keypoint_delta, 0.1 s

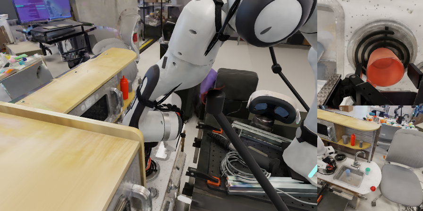R -57 629 588, -17 98 2, -15 0 -99, 74. Camera 747, 0 52 86, 100 0 0

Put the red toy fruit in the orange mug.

R502493499502500504501500495
